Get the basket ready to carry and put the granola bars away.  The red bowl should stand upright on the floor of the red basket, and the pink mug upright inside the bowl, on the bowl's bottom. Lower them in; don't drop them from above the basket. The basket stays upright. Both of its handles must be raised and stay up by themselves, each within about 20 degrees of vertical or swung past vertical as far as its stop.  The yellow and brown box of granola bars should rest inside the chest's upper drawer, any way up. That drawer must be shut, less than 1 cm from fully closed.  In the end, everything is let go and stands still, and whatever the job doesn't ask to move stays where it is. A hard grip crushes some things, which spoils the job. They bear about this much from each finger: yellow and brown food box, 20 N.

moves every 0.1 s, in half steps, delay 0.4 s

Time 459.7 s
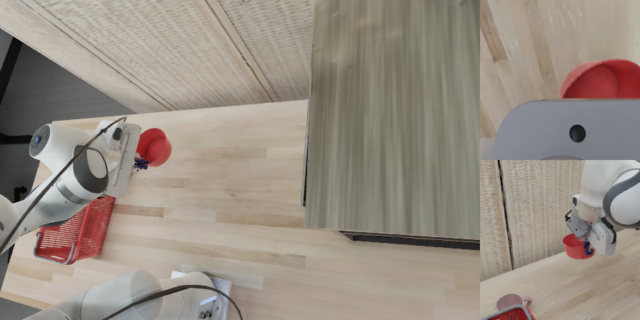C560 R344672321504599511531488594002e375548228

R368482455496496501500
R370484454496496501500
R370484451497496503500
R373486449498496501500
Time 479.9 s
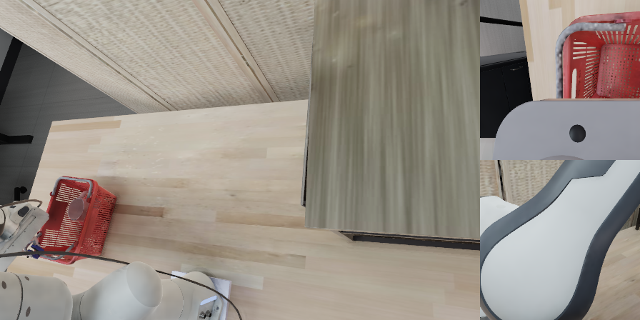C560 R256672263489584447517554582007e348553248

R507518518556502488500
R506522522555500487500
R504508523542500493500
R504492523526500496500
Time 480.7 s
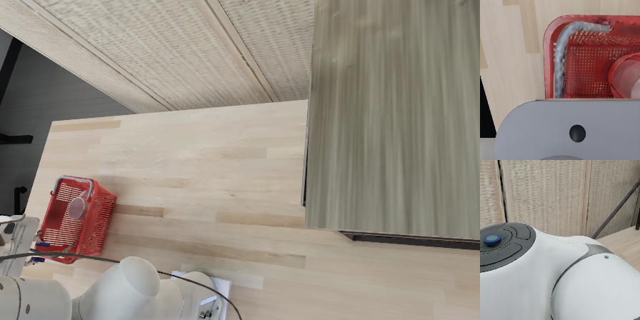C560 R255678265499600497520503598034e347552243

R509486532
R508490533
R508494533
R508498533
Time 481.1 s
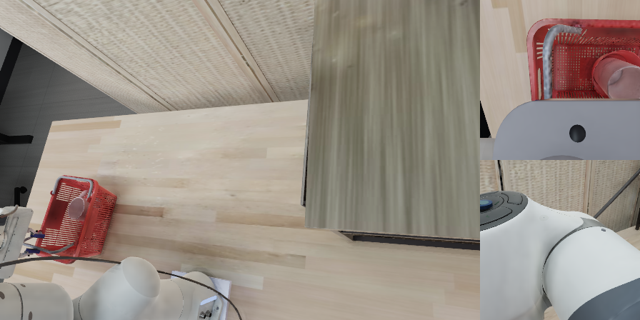C560 R257671271500600500520500598034e350551241

R503476516
R501450502
R502438499
R507446508
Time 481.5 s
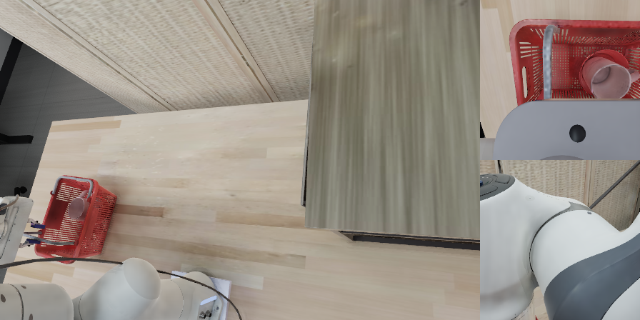C560 R258669278500600500520500598034e351551241

R510482545493500501500
R515498575489500502500
R522516605486500502500
R522522614484500503500
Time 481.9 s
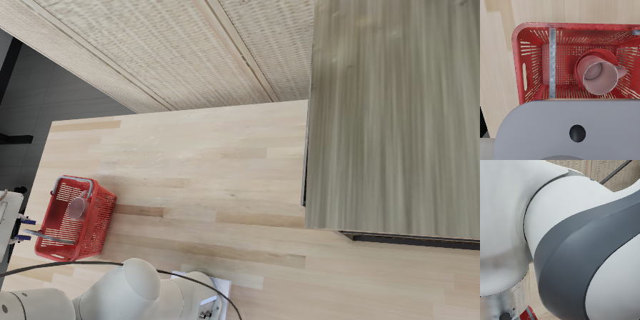C560 R258660279500600501520500598034e354550238

R518538612484498503500
R518548609484498503500
R514552589486500502496
R512546575489500502500
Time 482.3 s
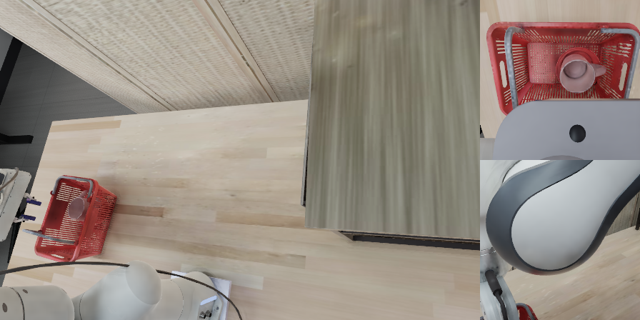C560 R262660296498600493520507598034e353551244

R507528547493498501500
R502518530494498500500
R501504513
R500500506
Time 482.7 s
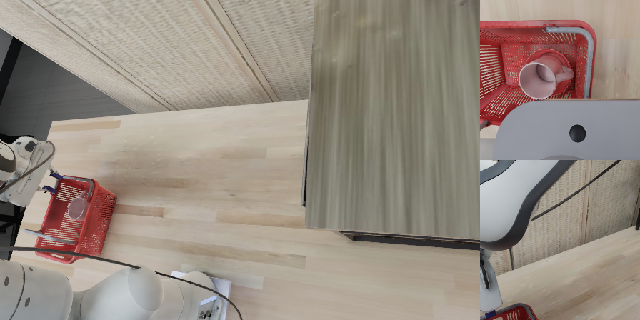C560 R267672319496598482520518596033e348557261

hold
hold
hold
R504518499500502500500
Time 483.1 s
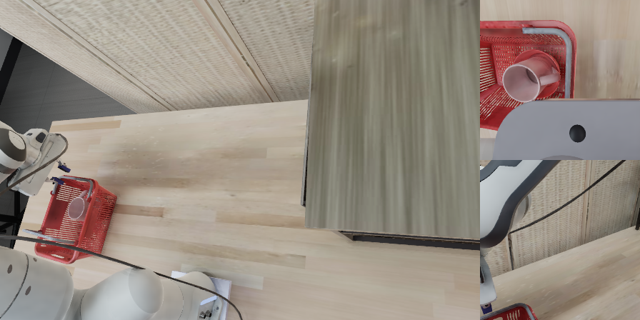C560 R267674323496598480520521596033e347560267

R508536503
R510542505501504502500
R505534506
R501518502
R500514500
R498510501500500500495
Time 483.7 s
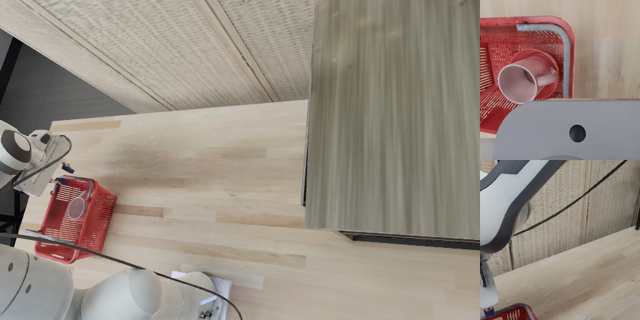C560 R268679323496598480521521596033e346561268

R498504501500500500495
R498498501500500500490
R500498500500500500490
R500500500500500500490
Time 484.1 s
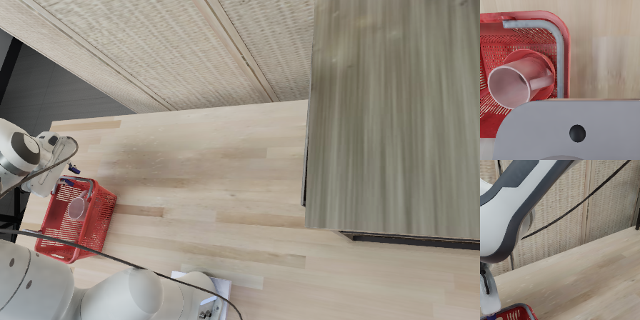C560 R269683324496598480521521595031e346562270

R500500500500500500490
R500500500500500500490
R500500500500500500492
R500500500500500500494
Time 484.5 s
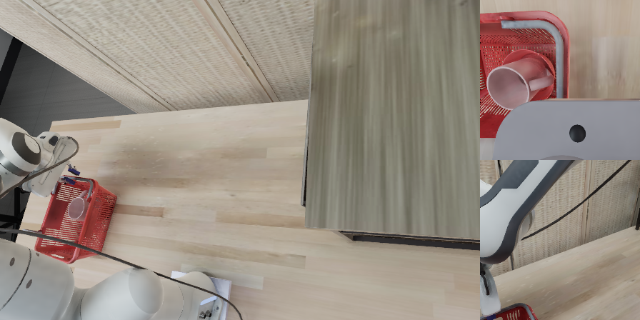C560 R269683324495598480521521595021e345563270

R500500500500500500495
R500500500500500500495
R500500500500500500495
R500500500500500500495
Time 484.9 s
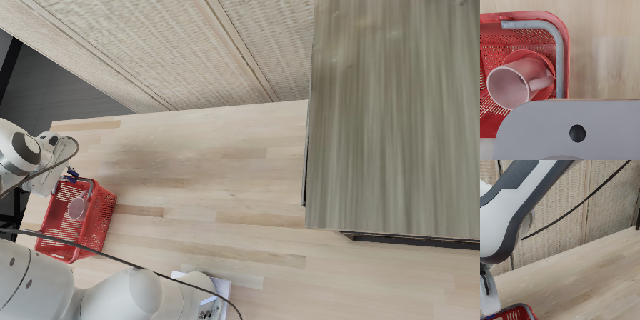C560 R269683324495598480521521595009e345563270

R500500500500500500505
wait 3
R500490500516502497500
R500482500533502492500
R499472490550500488500
R500468484558500487500
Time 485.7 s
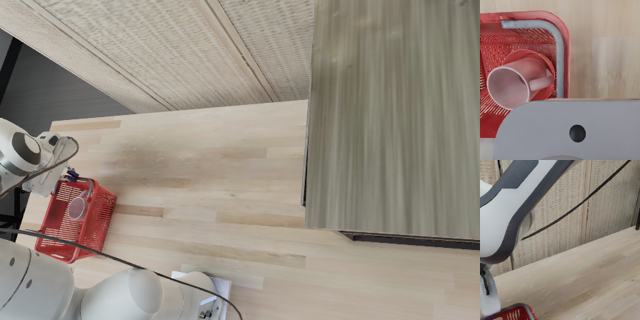C560 R269683324495598480521521595007e345562269

R501468486565500486500
R501468486566500485500
R497472481565500486500
R496472480563502487500
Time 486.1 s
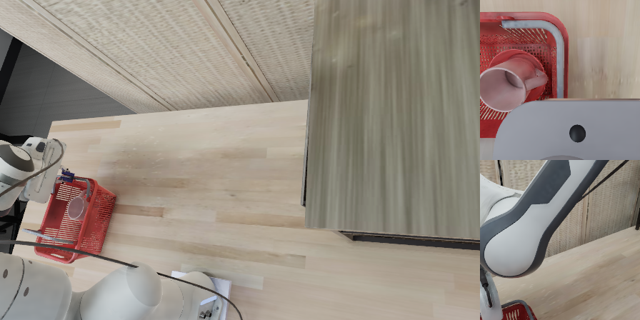C560 R268679323501600505522495597007e345559262

R499496496521502497530
R502518511480500504530
R505526524448500511520
R502524511445500513500
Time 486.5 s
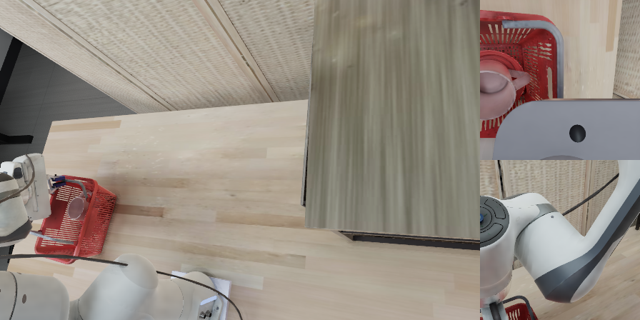C560 R268672319512583554518445581007e345555253

R491518481441498514500
R493516480442498513500
R493504480457500508500
R489490475473500505500
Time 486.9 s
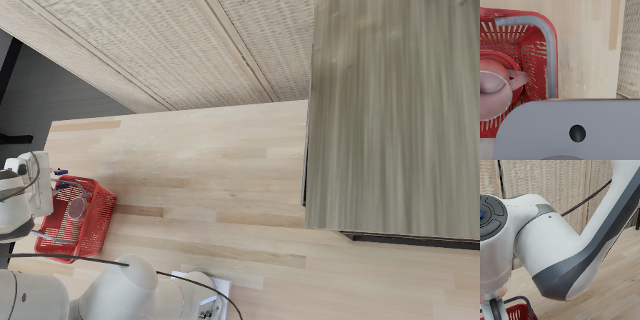C560 R269676322509593537521462590034e345556254

R489472469490498504500
R495464470
R496468471
R495476467
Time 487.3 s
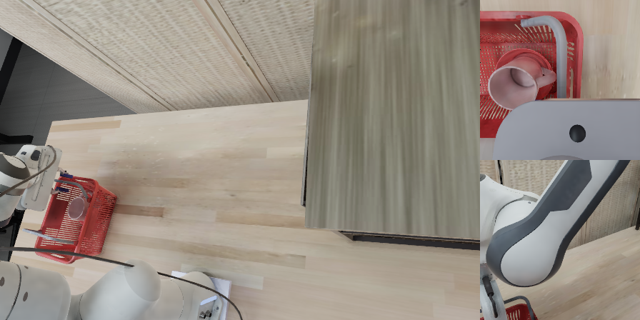C560 R268678318501600503523497597035e346557258

R494486466
R494492466
R493496464
R493500464
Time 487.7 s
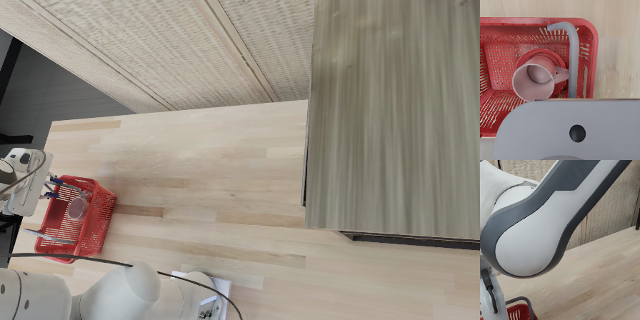C560 R266671312500600500522500598035e348554254

R499474480500502500509
R502448499500502500509
R504418507500500500517
R502410506499498498514
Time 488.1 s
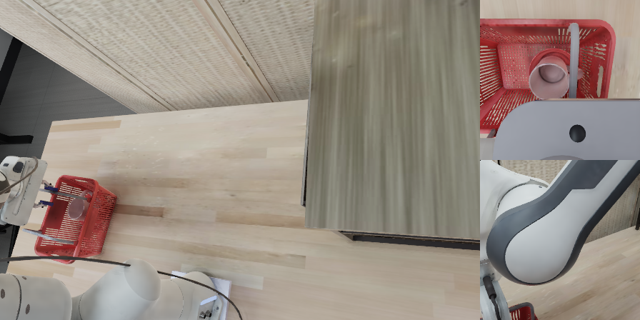C560 R264670305500600500522500598035e350553250

R501432502499500498513
R501454502499500498507
R500486500
hold
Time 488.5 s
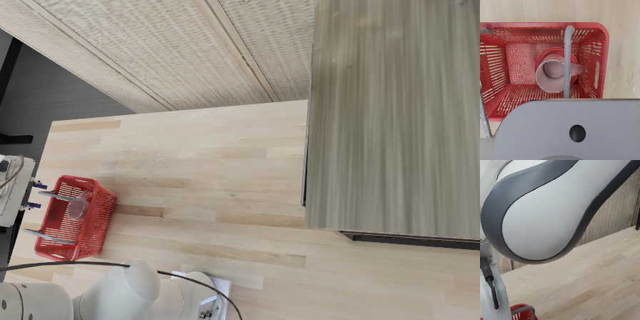C560 R264658304500600501522499597050e353551245

hold
hold
hold
hold
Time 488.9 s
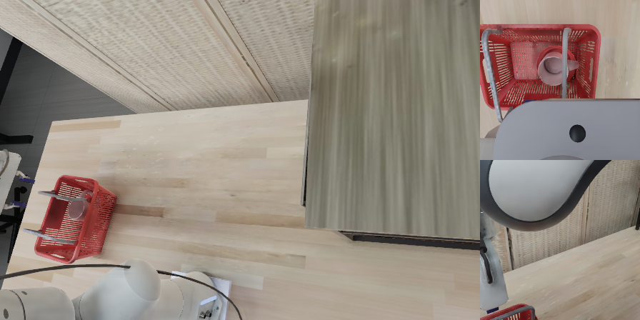C560 R264650305501600501522499597058e355550242

hold
hold
hold
hold
hold
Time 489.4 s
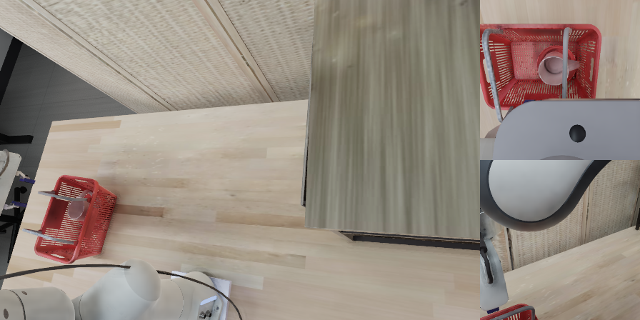C560 R264650305501600500522500598058e355550242

hold
hold
hold
hold
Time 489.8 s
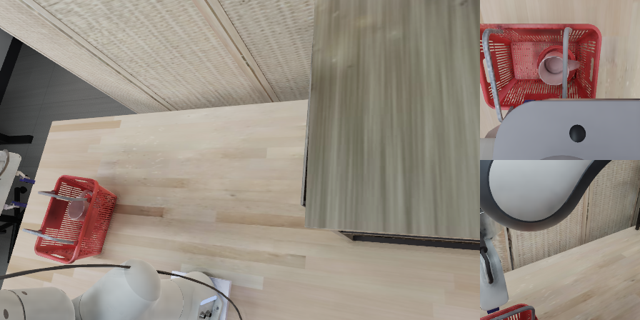C560 R264650305501600500522500598058e355550242

hold
hold
hold
hold
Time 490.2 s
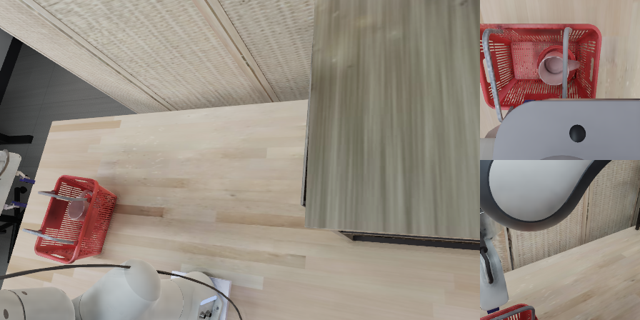C560 R264650305501600500522500598058e355550242

done
